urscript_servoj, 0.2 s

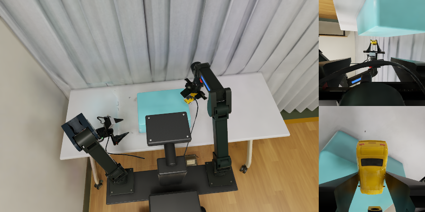R joints 5 133 112 -74 -10 -116, 430 -179 152, -7 14 -99, -86 -51 -2, 43. L joints 34 111 49 -72 70 134, 254 224 185, 35 -91 -24, 93 37 -2, 83. Camera -181 42 1135, 50 -2 -87, -7 -100 -2
servoj([0.0836, 2.3145, 1.9586, -1.2850, -0.1756, -2.0194]) # right
rq_move(124) # right
servoj([0.5880, 1.9395, 0.8585, -1.2607, 1.2215, 2.3343]) # left
rq_move(3) # left

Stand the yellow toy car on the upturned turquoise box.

servoj([0.1276, 2.3472, 1.9988, -1.3416, -0.1494, -2.1780]) # right
rq_move(255) # right
rq_move(2) # left
